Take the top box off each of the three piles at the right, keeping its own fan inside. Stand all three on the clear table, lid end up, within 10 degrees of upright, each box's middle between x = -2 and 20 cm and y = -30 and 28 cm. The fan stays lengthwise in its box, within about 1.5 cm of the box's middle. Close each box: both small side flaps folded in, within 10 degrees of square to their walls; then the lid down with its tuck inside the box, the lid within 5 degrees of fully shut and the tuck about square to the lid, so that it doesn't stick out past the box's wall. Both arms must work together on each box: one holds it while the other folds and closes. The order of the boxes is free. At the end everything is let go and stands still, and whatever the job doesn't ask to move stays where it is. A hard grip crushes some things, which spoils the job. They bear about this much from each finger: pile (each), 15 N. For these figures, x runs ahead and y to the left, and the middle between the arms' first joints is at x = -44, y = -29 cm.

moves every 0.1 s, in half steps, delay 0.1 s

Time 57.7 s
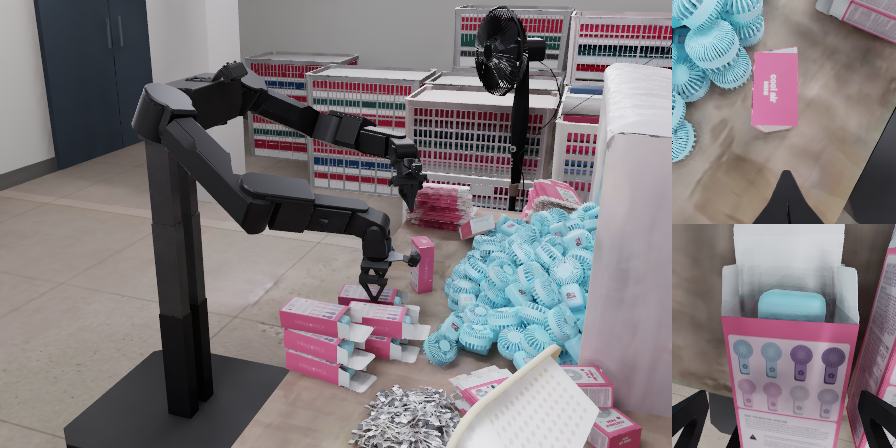C520 R528690653504598518479518404092e458614620 L556665731511582444402498478000e503616818

R492530514
R495528520
R495528523
R492528517
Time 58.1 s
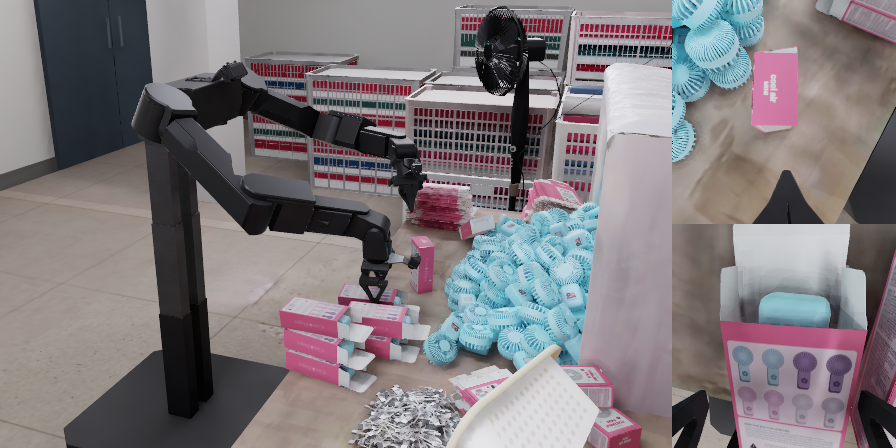C520 R528691654504598518480518404092e459615621 L556665731511582444402498478000e503616818

R492528514
R493530516
R493530521
R493534521
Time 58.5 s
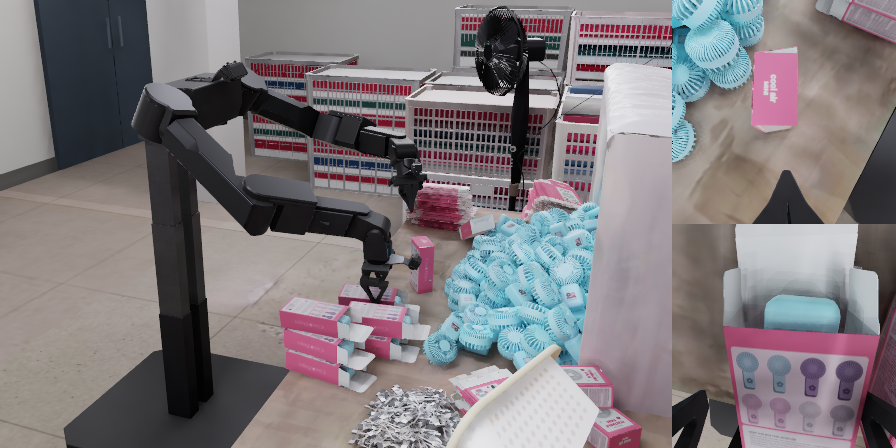C520 R529692656504598518480518404092e460616622 L556665731511582444402498478000e503616818

R492536517
R489534511
R489534509
R492534509
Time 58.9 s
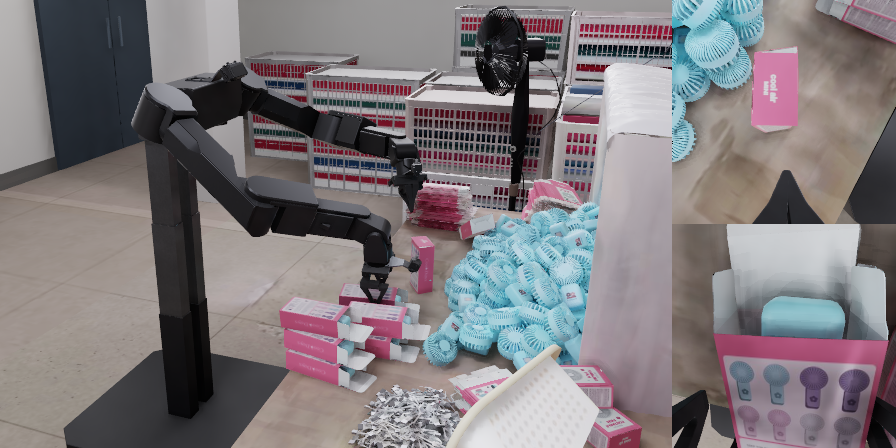C520 R529695657504598518479518404092e460617624 L556665731511582444402498478000e503616818

R492532509
R490528510
R489524509
R490522507
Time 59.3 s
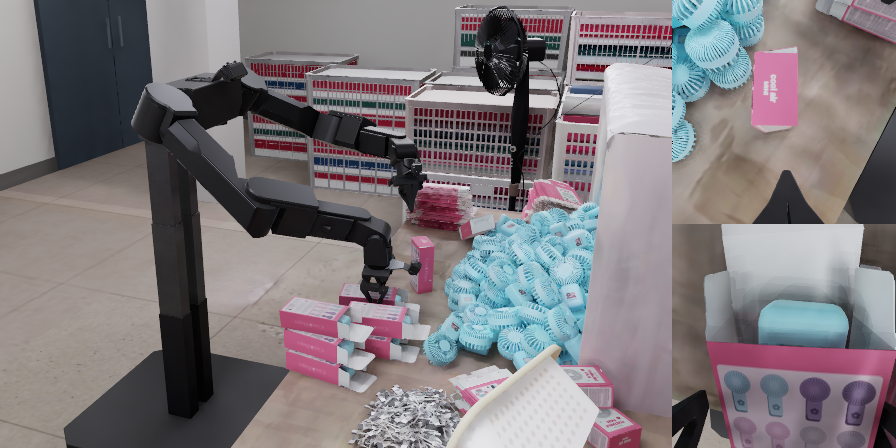C520 R529697657504598518479518404092e460618625 L556665731511582444402498478000e503616818

R490522507
R490522507
R490522507
R492516509
R497506503
hold
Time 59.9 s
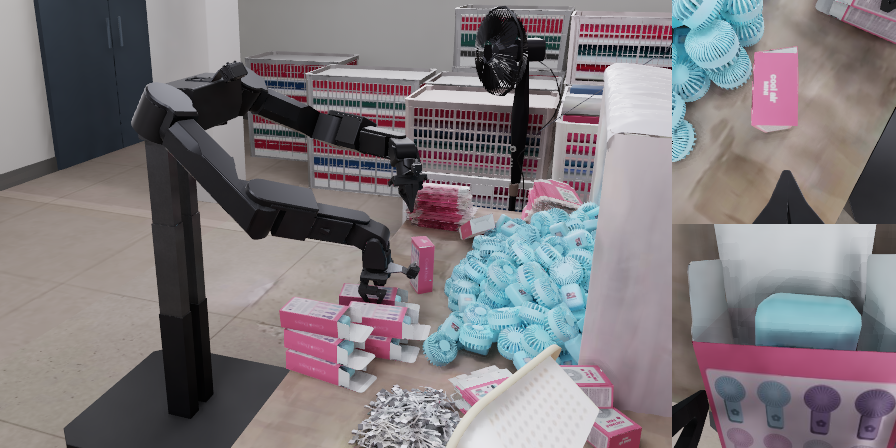C520 R528699658503598517479518404092e460620625 L556665731511582444402498478000e503616818

R501500501500500500495
R501498501500500500495
R500498500500500500494
R501498501500500500494
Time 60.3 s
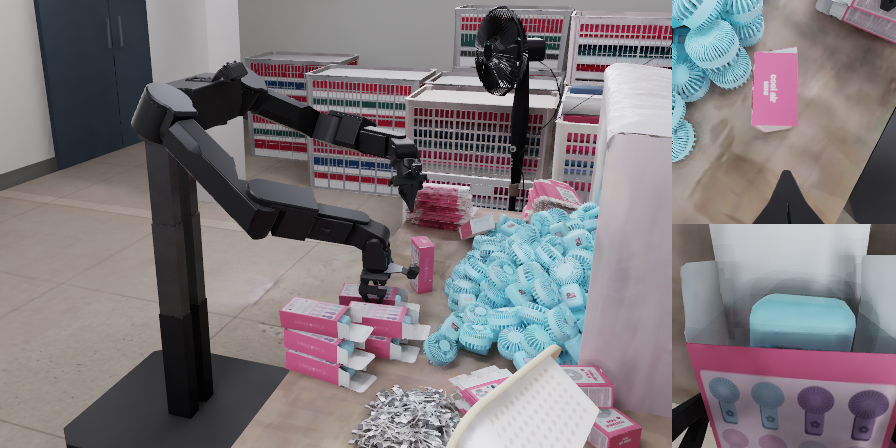C520 R528699658503598517479517404087e461620626 L556665731511582444402498478000e503616818

R501498501500500500494
R500498503500500500494
R500498500500500500494
hold
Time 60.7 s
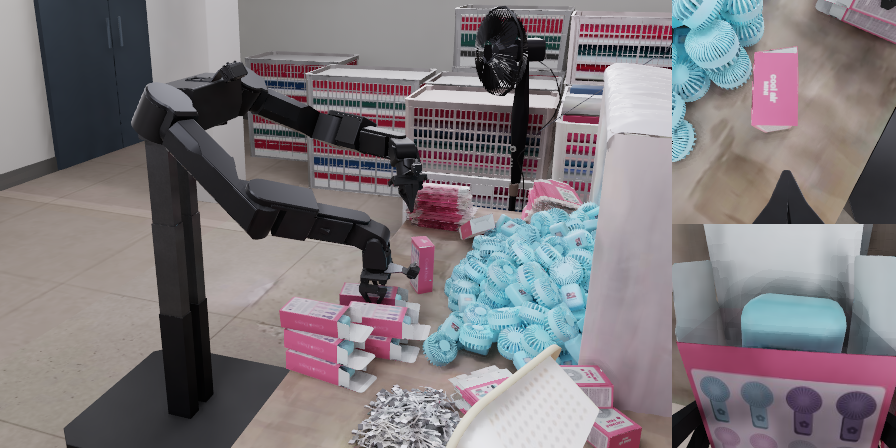C520 R528699658503598517479517404079e461620626 L556665731511582444402498478000e503616818

hold
hold
R501498501499500499507
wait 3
R500470503501498493500
R501440501501496487500
R503418497501494482500
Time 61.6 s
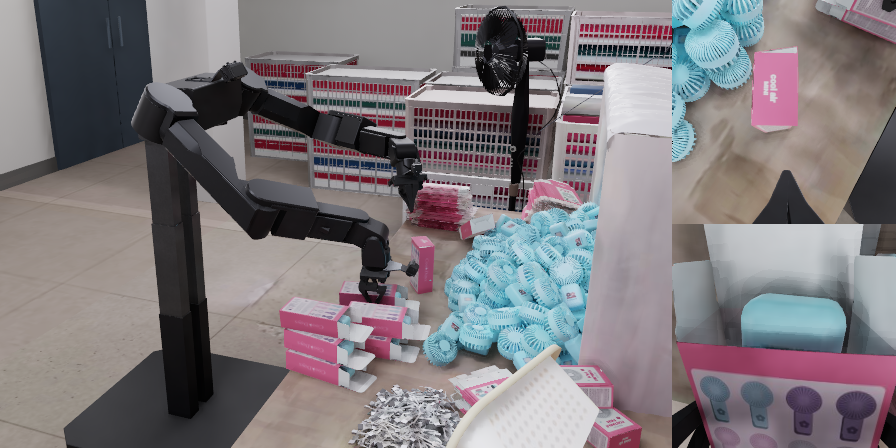C520 R527698660504598518481518403079e460619625 L556665731511582444402498478000e503616818

R511432483500500483500
R511452508501498476500
R509470534501494467500
R499474555505488463500
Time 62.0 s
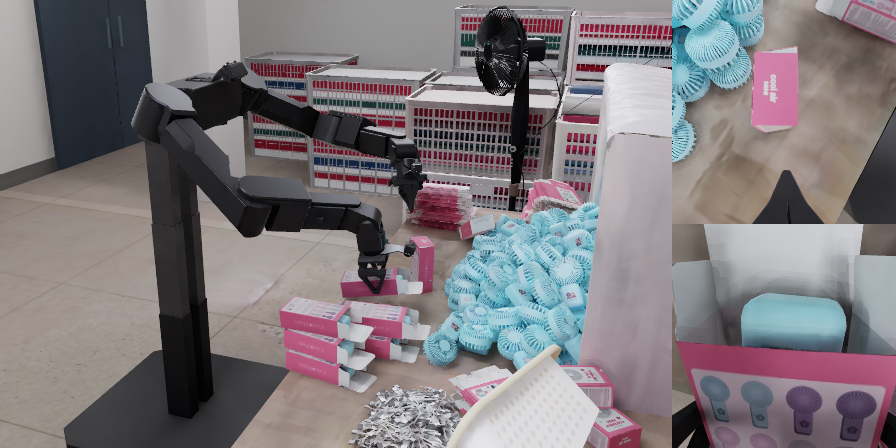C520 R529687661519597516486518403079e456617619 L556665731511582444402498478000e503616818

R491486550505490466500e463542486
R489486543504494467500
R494482547505494466500
R497478552504492465500
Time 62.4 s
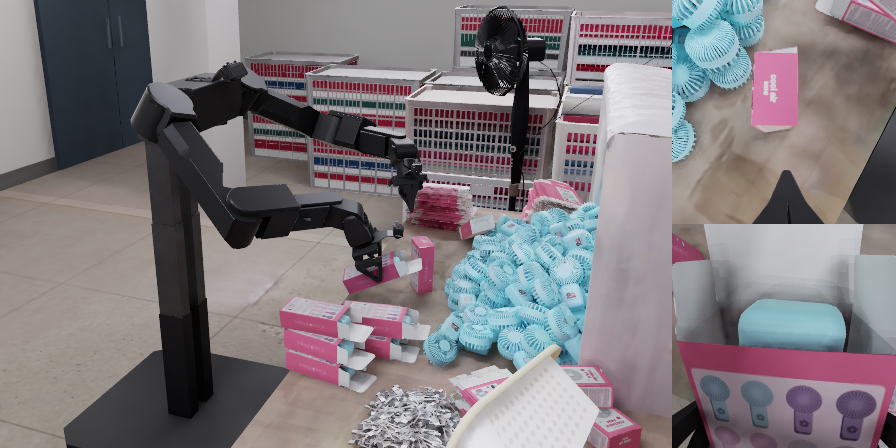C520 R530684671543588518498521402079e451623618 L556665731511582444402498478000e503616818

R498478554504492465500
R497484555504492467500
R499484558504492467500
R502488561502492466500
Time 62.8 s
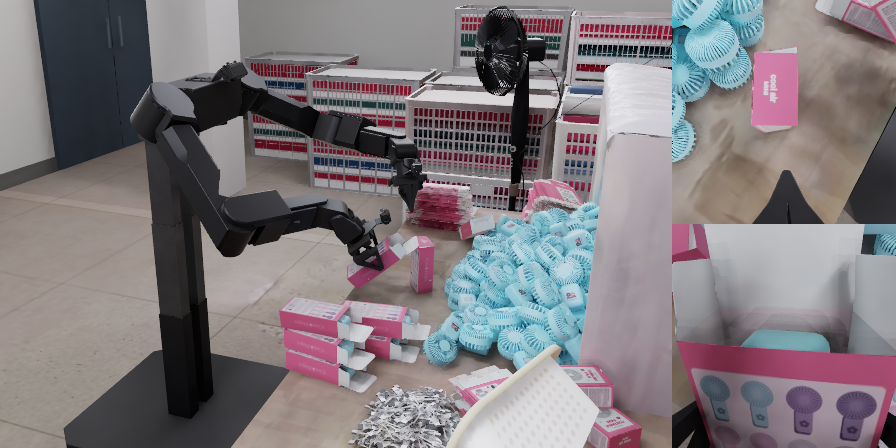C520 R531680681564574521509520402079e448629619 L556665731511582444402498478000e503616818

R502494569505490466500e488550530
R500502564504490470500e489550531 L476512513493500499500
R501510551504494476500 L454522528490500496500
R509502528503498480500 L450528538496502499500
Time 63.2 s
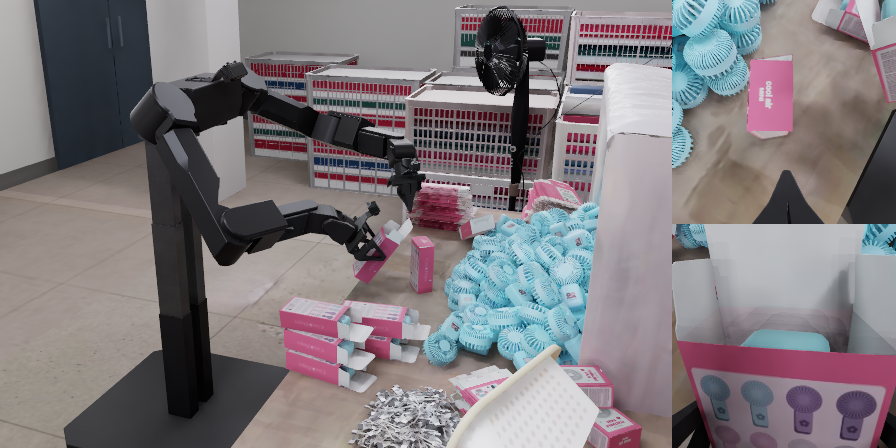C520 R532678693579555527520517404079e446637624 L553666732511580440402497478000e502617820

R513506524500498480500 L450522532494502497500
R513514530500498475500 L449514526489500495500
R506524528500498483500 L449516526493502496500
R511530541500496486500 L450526535497502497500
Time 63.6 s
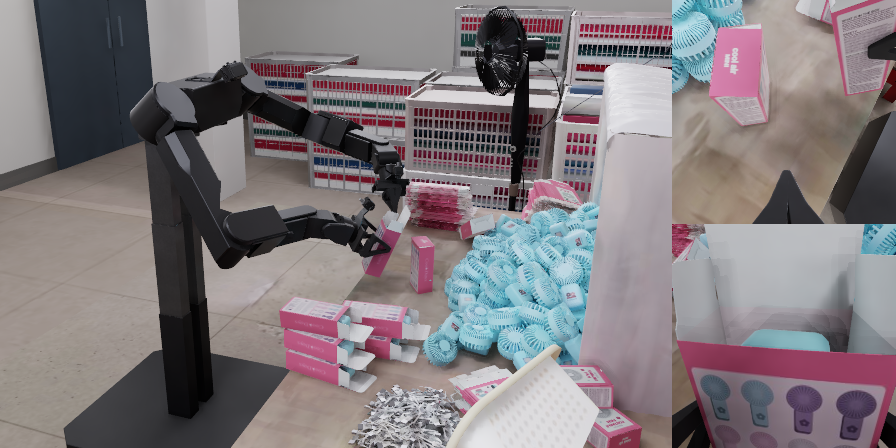C520 R535676700588538530526514405079e447642629 L543671738512576436402498478000e493619830

R525524546498496476500 L449516526491502494500
R523528548498498482500 L451518528493502496500
R518538539500498483500e505534552 L472512517
R522536524498498479500e499530544 L494498503
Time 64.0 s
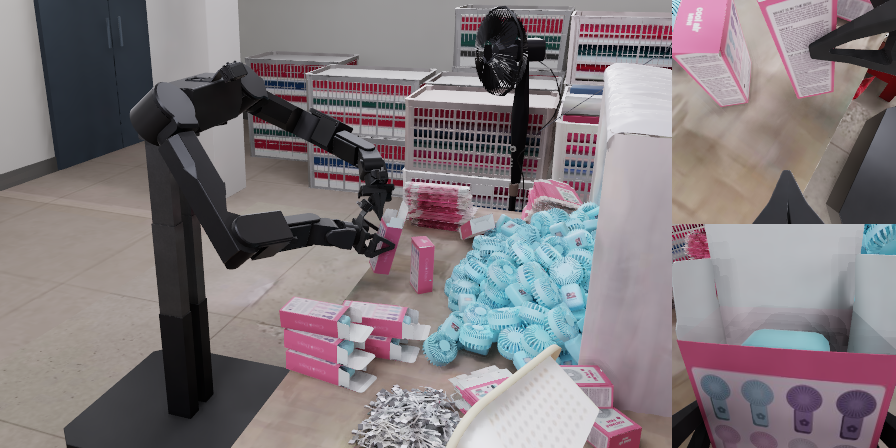C520 R539678711591522534533508406079e449647638 L534676744513573433402498479000e487619837

R521542510500502486500 L504490496e494508500
R524532498498504487500 L504492496
R524526493500504489500 L501496496
R518528493498502493500 L496502496
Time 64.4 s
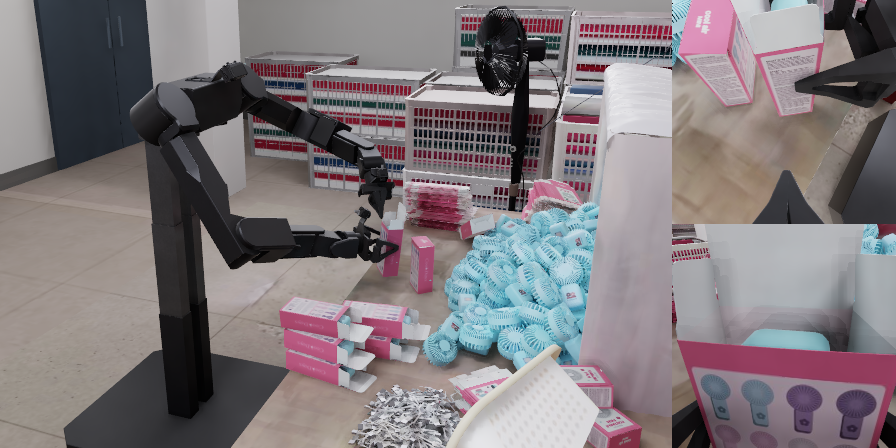C520 R542682716592509537537504407079e450650645 L536674745515572432402500478000e486619838

R514528491497502494500 L497500497
R513524490498502493500 L497502497
R513524493500502494500
R510524496499502496500
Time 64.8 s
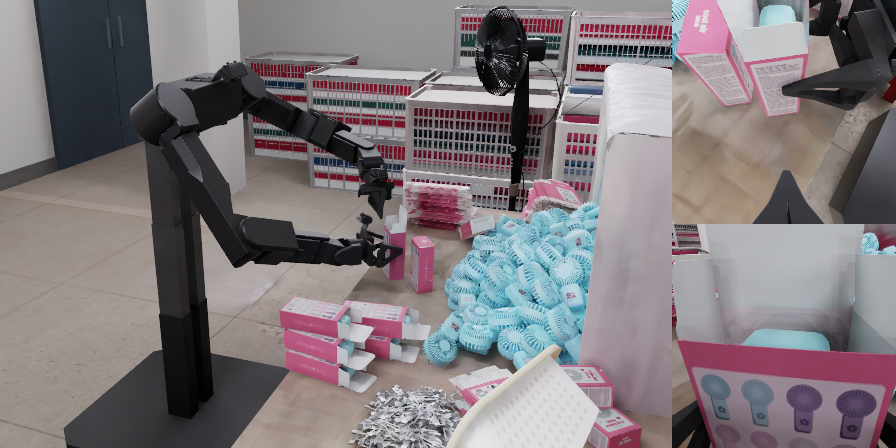C520 R545685717592502538538501408079e452651649 L535675745515572432402500478000e485619838

R508520497499502496500
R506516494
R503514491
R501510493
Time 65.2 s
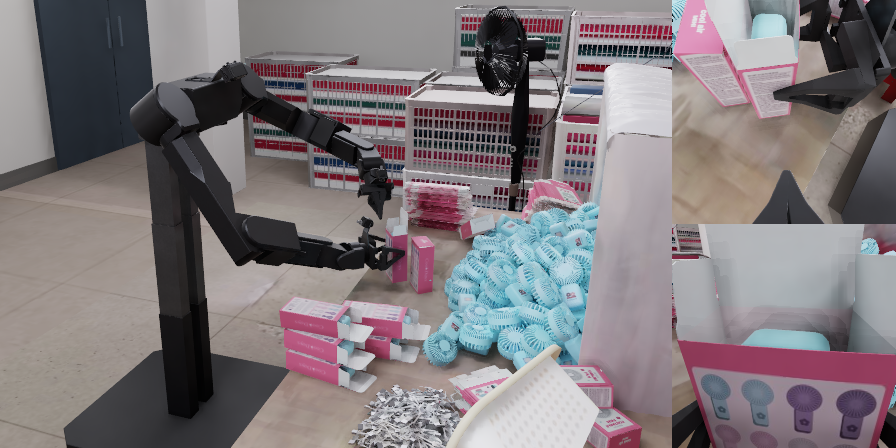C520 R546687717593500538538500407079e452651651 L535675744515572432402500478000e486619838

R500508494
R500508494
R500508494
R500506494
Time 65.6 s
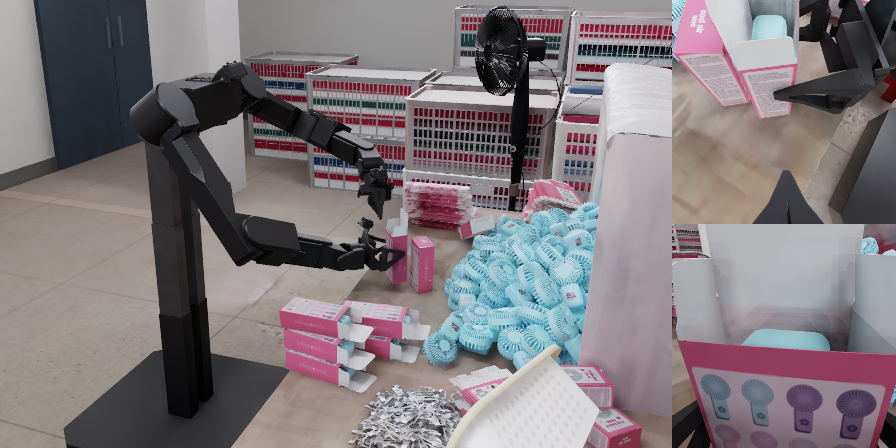C520 R546687717593500538538500407079e452651651 L535675744515572432402500478000e486619838

R500502497
hold
hold
L511498472510500501500
L522498446518502501500
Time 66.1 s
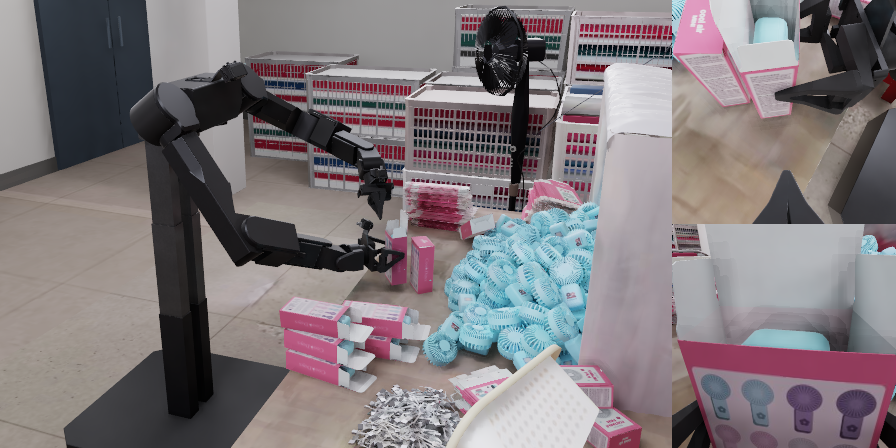C520 R545688717593501538538500407079e452652651 L535676745514574434402500478000e486620836

L526482430510506498500
L530482440518502501500
L533494451533496507500
L533482449531496505500
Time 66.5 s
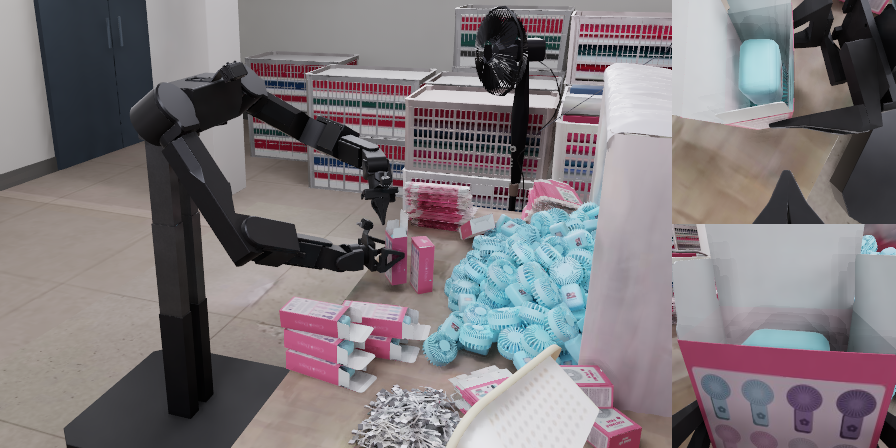C520 R546688716593501537537500407079e452652651 L537676734511585448402502482000e494623826

L522476446527500504500
L515478470516498504500
L518478481
L517472483504496501500
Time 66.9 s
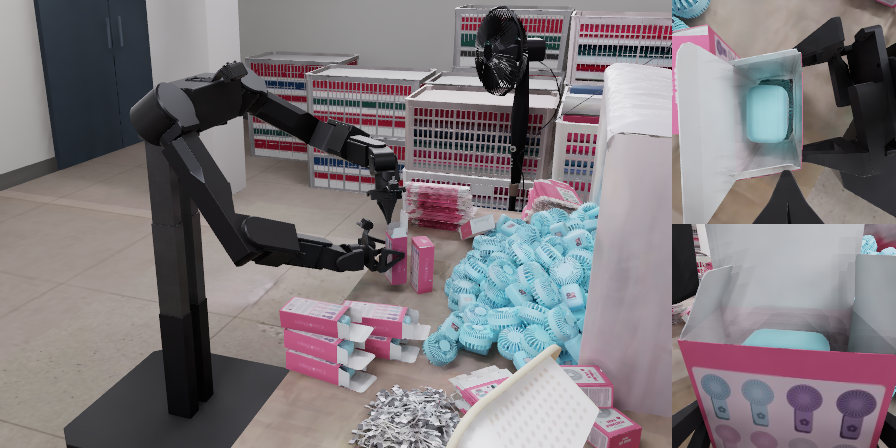C520 R546688716593501537537500407079e452652651 L540672724509592462402502482000e503623813

L519466477511498503500
L522464452513500501500
L527468435513498501500
L523480444509498503500e539462434
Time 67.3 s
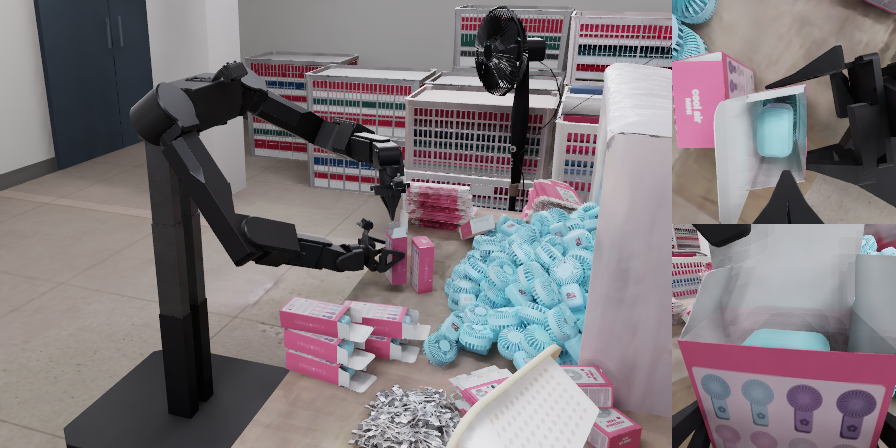C520 R546688716593501537537500407079e452652651 L542667718508595470402502482000e507620805

L525490446506496503500e536458437
L533498451511496500500
L529502456508496500500
L516516454
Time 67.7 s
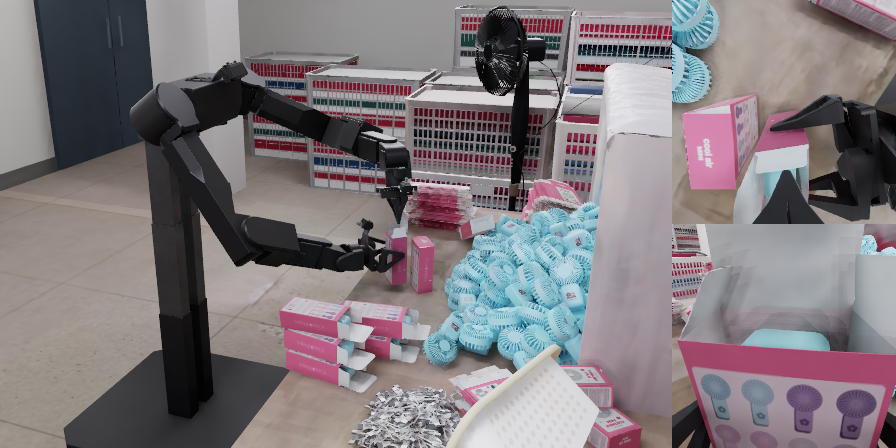C520 R546688716593501537537500407079e452652651 L544665705506597475402501482000e513615792

L521528470e513480457
L521538495503494500500e510480479
L517534517504496501500
L508528538500496500500
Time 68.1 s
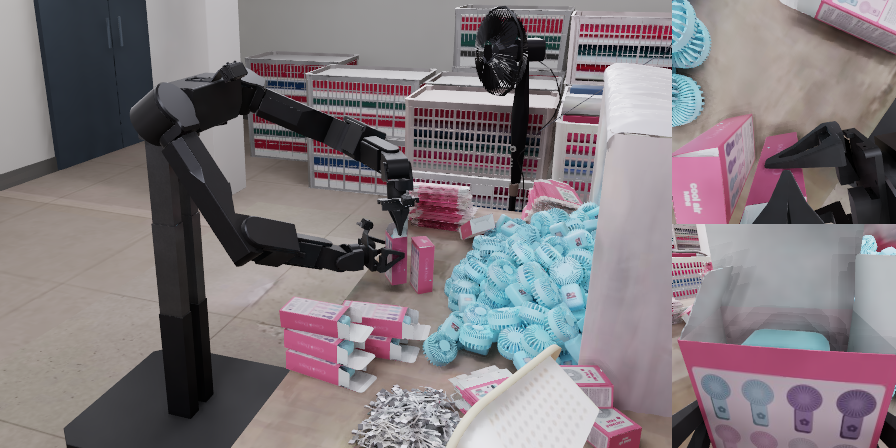C520 R546688716593501537537500407079e452652651 L545671699506597476402502483000e515614785

L504524559497494500500
L497526569
L498520562497498500500
R504498496 L499516535
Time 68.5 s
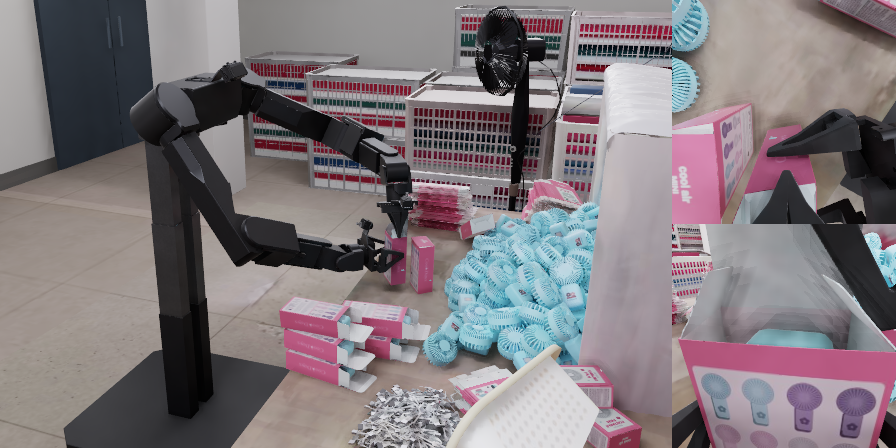C520 R545689718592501539539501408079e452652651 L545675706506596472402501481000e514616791

R504496496 L500520531
R504496496 L502510524
R504494499 L502498521
R504496499 L500460525
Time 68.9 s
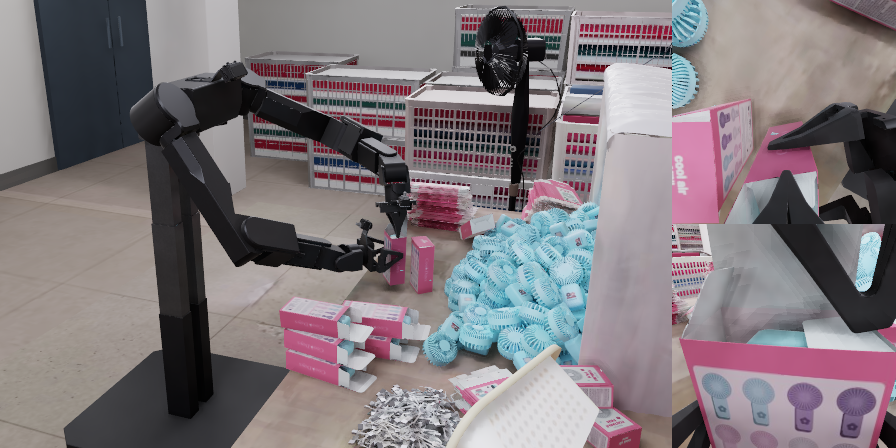C520 R545689718592501538538501408079e452652652 L544676709507596471402501482000e513616795

R504496499 L499422524
R504496499 L506396531
R503498497 L522382538491498494500
L545426549487498493500e498442551
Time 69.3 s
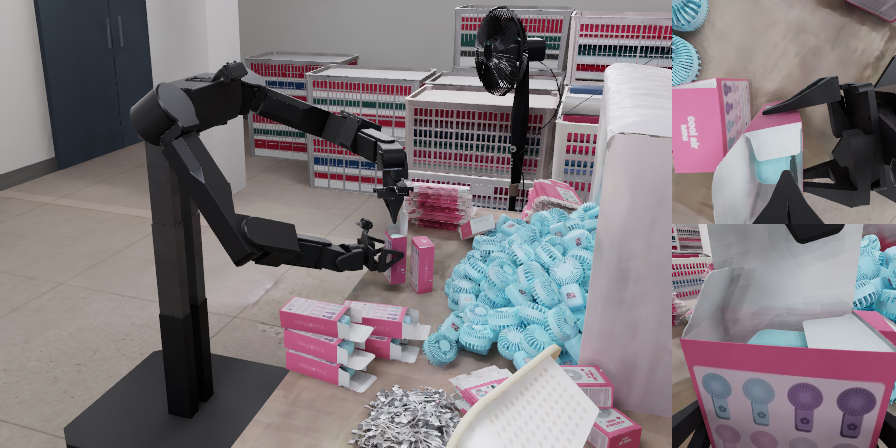C520 R545688718592500538538500408079e452652652 L543664714505596473402500482000e513612800

L560472553487498493500e495458543
L552498547497494497500
L544522540496490499500
L533538532493494499500
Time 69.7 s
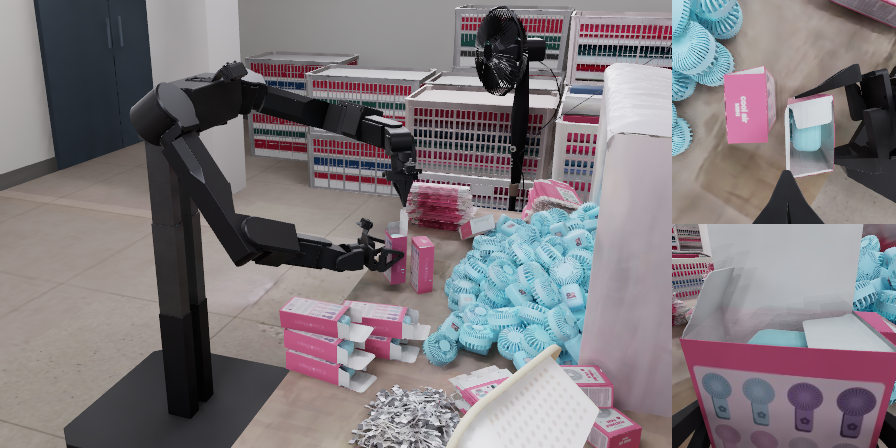C520 R545688717592500538538500408079e452652652 L550657720508593465401502483000e512605807

L525538535499494501500
L513524535503492503500
L505510527500494500500
L489506520
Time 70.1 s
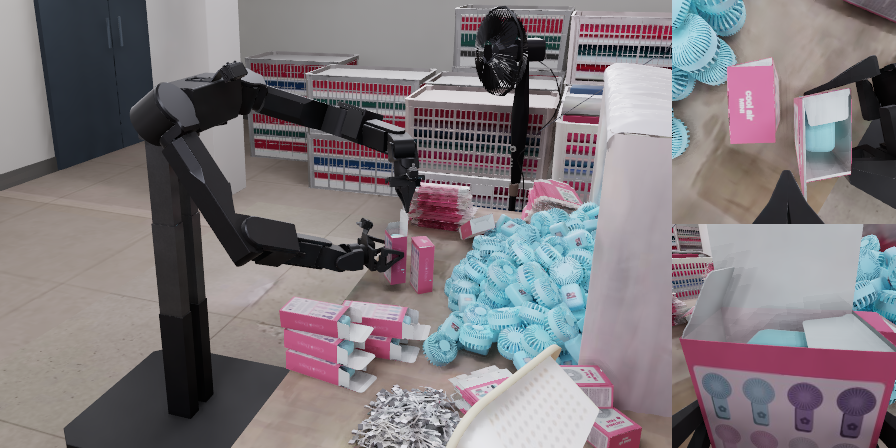C520 R545688717592500538538500408079e452652652 L552663723508592463402501482000e511607808

L478506514
L475500503
L484496502
L489498506
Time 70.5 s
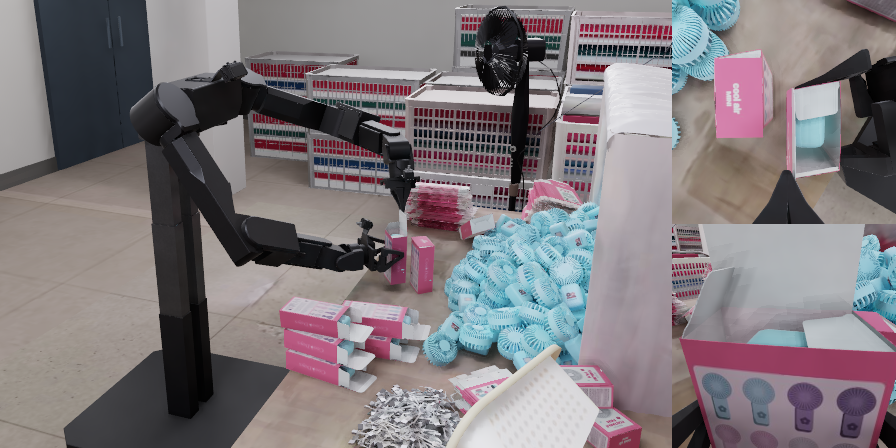C520 R545688717592500538538500408079e452652652 L548664723508592462402501481000e510608811

L490498510
L489500509
L487500507
L487500507
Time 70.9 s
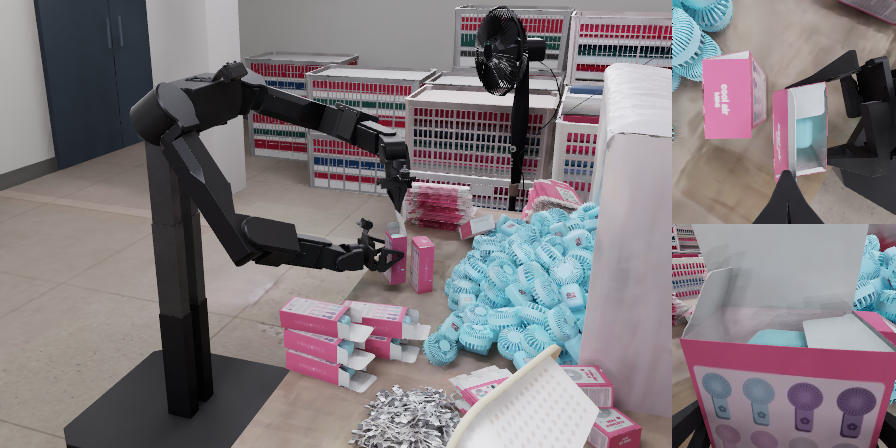C520 R545688717592500538538500408079e452652652 L546664723508592462402501481000e509609811

L492500509
L499500510
L502498510
L504498510
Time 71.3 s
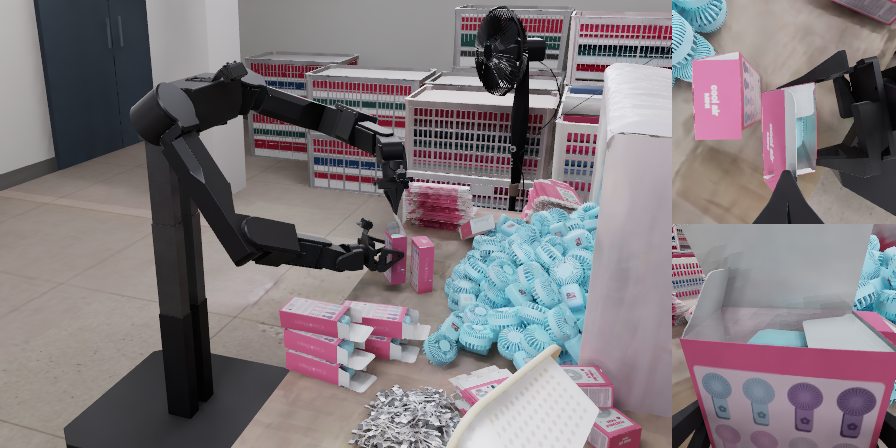C520 R545688717592500538538500408079e452652652 L544664723508592462402501482000e509609812

L504498510
L503500508
L501500504
hold
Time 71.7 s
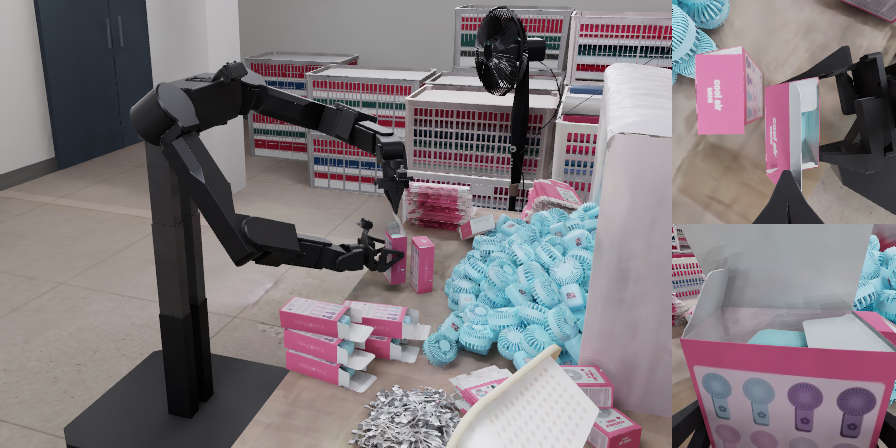C520 R545688717592500538538500408079e452652652 L544664724508592462402501481000e508609813

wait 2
L502498527497500500500
L504498554493500499500
L494522561489496497500
L481546543483498497500
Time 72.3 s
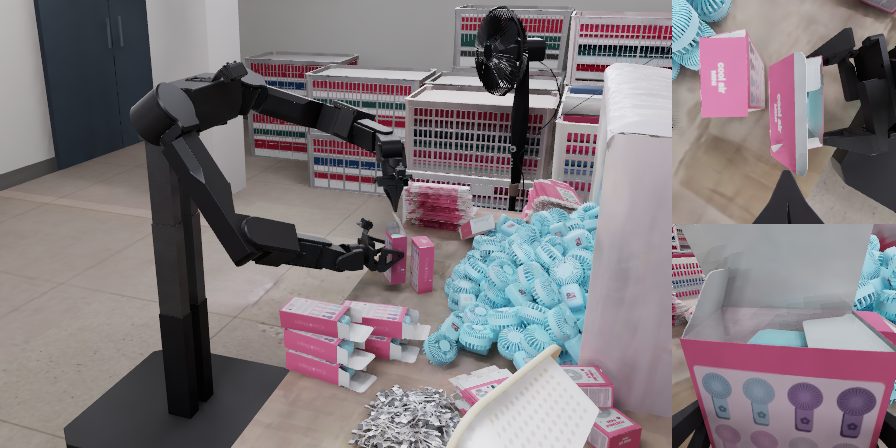C520 R545688717592500538538500408079e452652652 L545664730510591459402502481000e506608818

L466550506489502500500
L476538488
L492508459507502501500
L503494445520504505500
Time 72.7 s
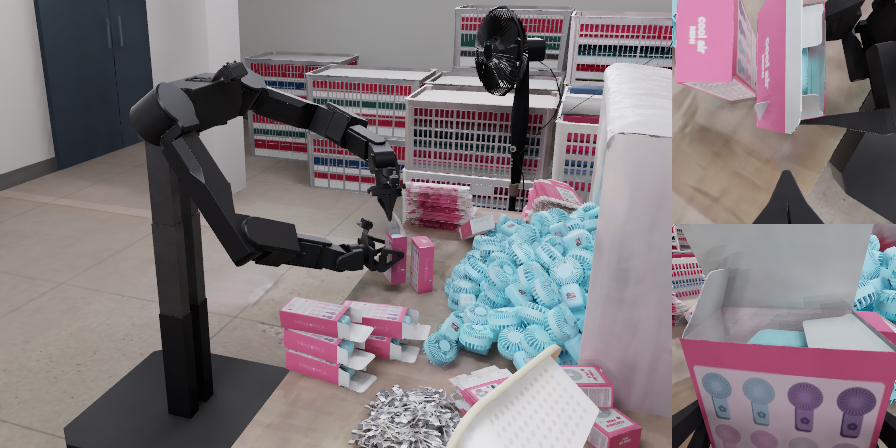C520 R545688717592500538538500408079e452652652 L541673735511589456402501479000e502611823

L508476440509504503500
L518470459
L515472481506498503500
L518464476511498503500
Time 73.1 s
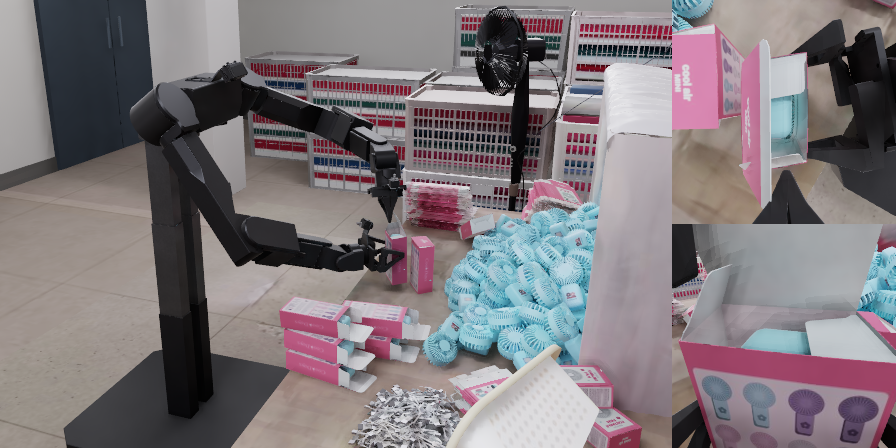C520 R545688717593500537537500407078e452652652 L540670727507593464402501481000e507611814

L524434464508498500500e523480461
L516420463507500501500e525472463
L544438478496500499500
L572456492489502495500
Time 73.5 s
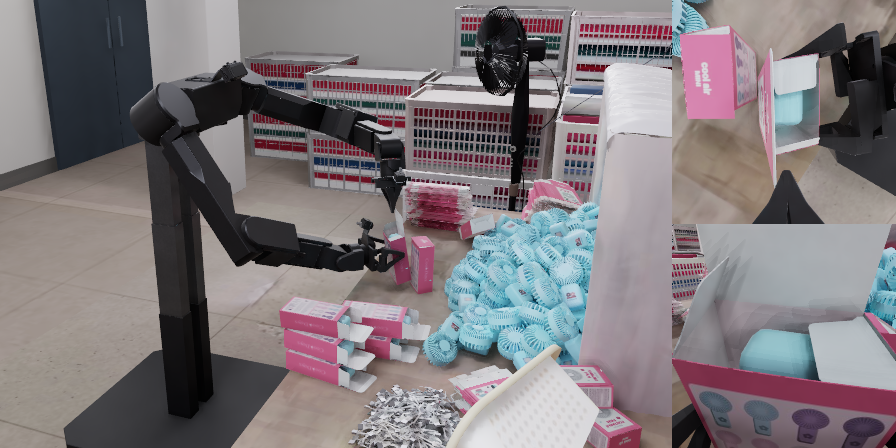C520 R546688717593500537537500407078e452652652 L543661724506596472402501482000e510608810

L570488515493494499500
L551520522494492500500
L533536521492496500500
L523532519496496501500
